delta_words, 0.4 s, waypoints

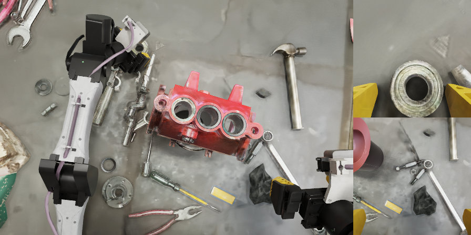R 280 494 -71, -3 89 45, 100 1 5, 94. L -64 787 287, 49 75 46, 69 0 -73, 69. Camera 808, 7 99 10, 100 -7 0

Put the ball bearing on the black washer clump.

R right 0 tipaway 0 L down 4 tipnear 1 ccw 1 open 1
